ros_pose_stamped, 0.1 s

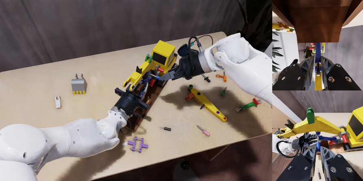R 508 -141 181, 23 76 -60, 60 -60 -53, 11. L 542 -73 133, 71 -70 -1, 70 71 1, 16. Camera 84 62 819, 52 -12 -84, -23 -97 0
right_pose: {position: {x: 0.5080, y: -0.1409, z: 0.1807}, orientation: {x: -0.862, y: -0.243, z: -0.242, w: 0.374}}
right_gripper: {position: 0.0111}
left_pose: {position: {x: 0.5420, y: -0.0733, z: 0.1334}, orientation: {x: 0.271, y: 0.656, z: -0.264, w: 0.653}}
left_gripper: {position: 0.0159}

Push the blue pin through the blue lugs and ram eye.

right_pose: {position: {x: 0.5079, y: -0.1407, z: 0.1806}, orientation: {x: -0.862, y: -0.243, z: -0.241, w: 0.374}}
right_gripper: {position: 0.0000}
left_pose: {position: {x: 0.5450, y: -0.0759, z: 0.1378}, orientation: {x: 0.260, y: 0.639, z: -0.274, w: 0.670}}
left_gripper: {position: 0.0000}
